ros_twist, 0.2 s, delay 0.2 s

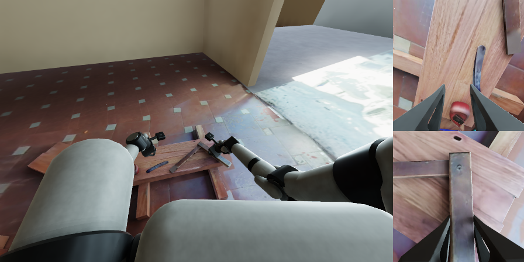R 567 -37 131, 34 38 -86, 73 -68 -1, 34. L 504 315 207, 19 -10 -98, -82 -56 -10, 39. Base. Camera 67 59 839, 69 0 -72, 1 -100 1

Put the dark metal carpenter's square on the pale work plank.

right_twist: {linear: {x: 0.005, y: 0.009, z: -0.003}, angular: {x: 0.02, y: -0.02, z: 0.01}}
right_gripper: {position: 0.000}
left_twist: {linear: {x: 0.000, y: 0.000, z: 0.000}, angular: {x: 0.00, y: 0.00, z: 0.00}}
left_gripper: {position: 0.041}
cmd_vel: {linear: {x: 0.000, y: 0.000}, angular: {z: 0.00}}
